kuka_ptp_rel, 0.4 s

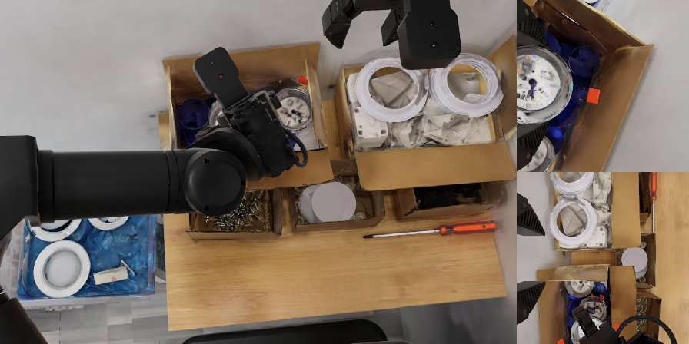R joints -133 -14 139 -47 -53 -69 95, 512 -110 383, 11 0 -99, 1 100 0, 56. L joints 66 150 65 -120 166 -31 80, 497 75 173, 41 18 -89, 46 -89 3, 86. Camera 151 59 986, 29 -2 -96, -8 -100 0

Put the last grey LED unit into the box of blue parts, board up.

R: GRIP(56.0)
L: PTP_REL {A1 3.92, A2 0.79, A3 -0.96, A4 6.93, A5 3.36, A6 -7.34, A7 1.46}
L: GRIP(44.8)
